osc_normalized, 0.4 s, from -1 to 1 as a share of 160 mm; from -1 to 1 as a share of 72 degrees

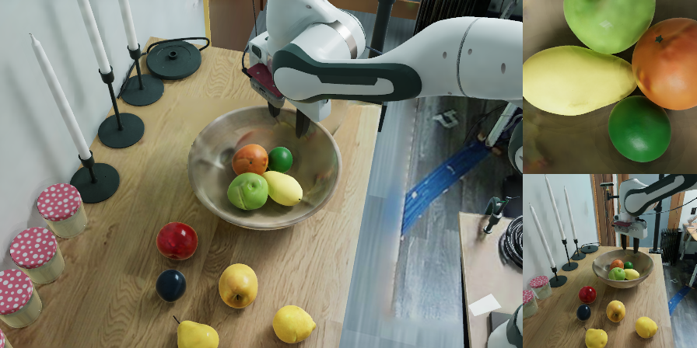R 539 -307 147, -1 0 -100, 77 -64 -1, 68. Camera 455 521 1087, 10 -59 -80, -99 -16 0

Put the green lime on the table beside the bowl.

[0.036, 0.093, -0.165, 0.001, -0.001, 0.017, -0.71]
